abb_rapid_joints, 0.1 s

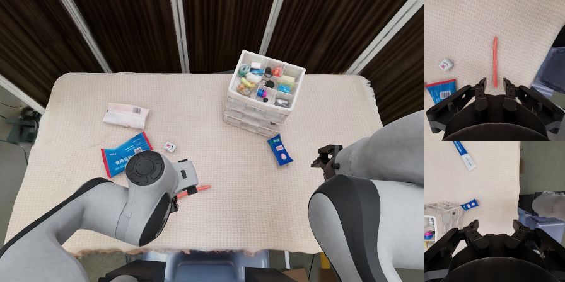R joints 0 -41 -1 -153 0 113 46, 336 -253 307, 1 1 -100, -100 3 -1, 85. L joints -4 -14 -20 -165 -10 151 8, 324 119 108, 0 0 -100, -93 -37 0, 42. Camera 228 3 842, 36 0 -93, 5 -100 2
T_ROB_R: MoveAbsJ [0.1,-40.7,-0.6,-152.7,0.4,112.9,45.7], vmax, fine, tool0;
T_ROB_R: g_MoveTo 84.9;
T_ROB_L: MoveAbsJ [-4.3,-14.2,-19.9,-165.1,-10.1,151.5,8.4], vmax, fine, tool0;
T_ROB_L: g_MoveTo 42.0;

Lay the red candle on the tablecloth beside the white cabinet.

T_ROB_L: MoveAbsJ [-4.1,-12.5,-20.6,-164.9,-9.6,153.0,7.0], vmax, fine, tool0;
T_ROB_L: g_MoveTo 42.6;
